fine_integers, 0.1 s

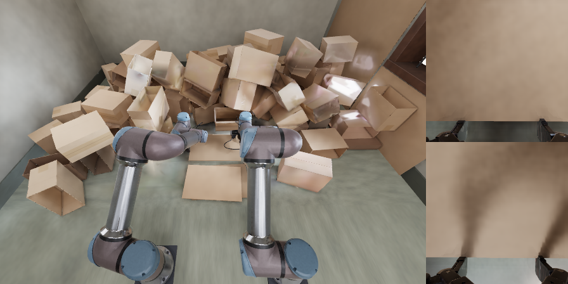R 742 -185 24, 0 -1 -100, 100 -3 0, 87. L 755 212 21, 0 1 -100, -100 3 0, 88. Camera -100 6 1046, 66 2 -75, -1 -100 -3
74244,-18535,2433,22562,21791,-147,8718,75533,21162,2121,-21798,22494,96,8758

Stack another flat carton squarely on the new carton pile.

76108,-18677,2532,22690,21744,-53,8715,77863,20134,2195,-21650,22705,-14,8760
